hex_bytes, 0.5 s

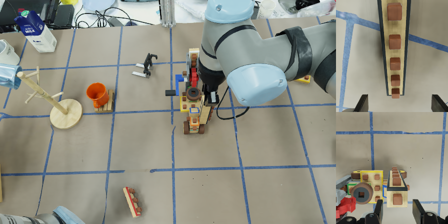R 85 559 305, -1 100 0, 2 0 -100, 44. L -657 735 64, 17 87 -46, 94 0 34, 84. Camera 802, -5 91 42, 100 5 0

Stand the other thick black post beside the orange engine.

8008008008008008008007F87FE7FB7F580C8060A1
